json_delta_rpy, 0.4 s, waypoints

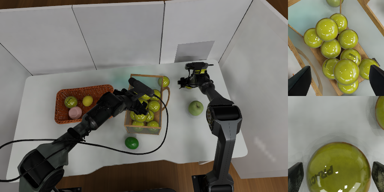R 529 -328 35, 41 -2 -91, -3 -100 0, 79. L 356 -23 226, 38 -33 -86, -66 -75 0, 75. Camera 28 -35 956, 43 -2 -90, -8 -100 -1

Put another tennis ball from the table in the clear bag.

{"right": {"position": {"x": 11.1, "y": 14.6, "z": 26.6}, "rotation": {"roll": -0.1, "pitch": -0.9, "yaw": 0.6}, "grip": 0.50}, "left": {"position": {"x": 17.8, "y": 94.8, "z": -0.4}, "rotation": {"roll": 2.5, "pitch": 3.0, "yaw": 18.1}, "grip": 0.77}}
